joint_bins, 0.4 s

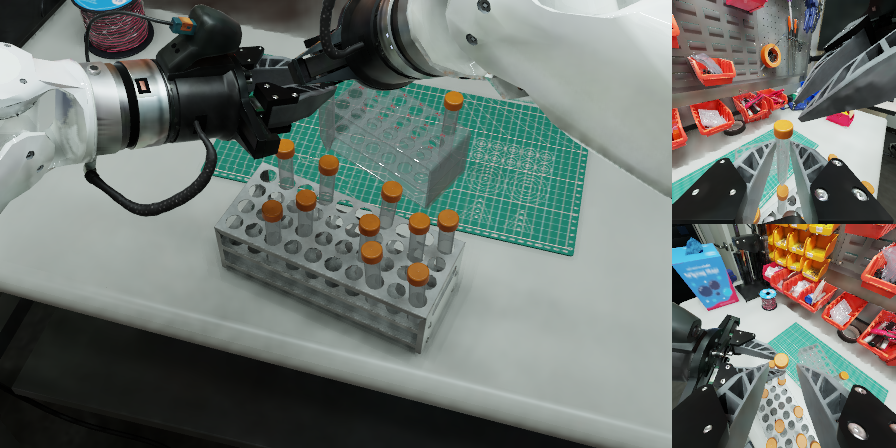R joints 39 -68 -16 -87 140 43 -24, 533 108 288, 53 49 -69, 68 -74 0, 31. L joints 24 -16 -32 -105 -81 26 -23, 546 132 235, 60 -74 -31, -77 -64 3, 15. Camera 13 0 765, 58 13 -80, 21 -98 0

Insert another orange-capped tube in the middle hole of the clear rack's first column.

124 122 127 134 125 126 129 102 128 128 128 128 128 128 128 26
